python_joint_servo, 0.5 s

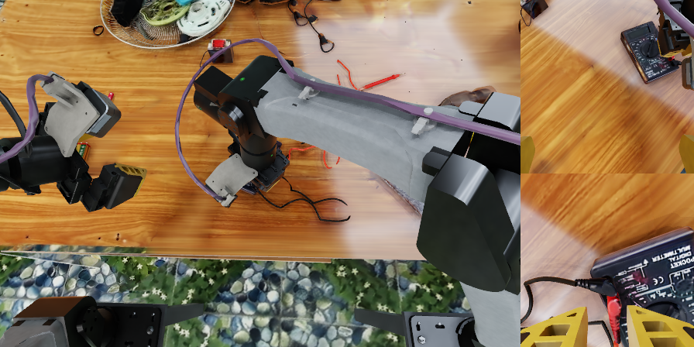R joints 51 132 110 -68 -4 -85, 268 46 49, -6 5 -100, 69 72 -1, 20. L joints 3 58 51 -50 30 41, 251 241 195, 50 -47 -73, -72 -69 -5, 93. Camera 62 14 572, 38 5 -93, 3 -100 -4
right.servo_j([0.898, 2.295, 1.917, -1.193, -0.076, -1.481])
right.gripper.move(0.020)
left.servo_j([0.052, 1.006, 0.885, -0.877, 0.520, 0.722])
left.gripper.move(0.093)

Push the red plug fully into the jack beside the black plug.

right.servo_j([0.898, 2.281, 1.917, -1.193, -0.078, -1.482])
right.gripper.move(0.021)
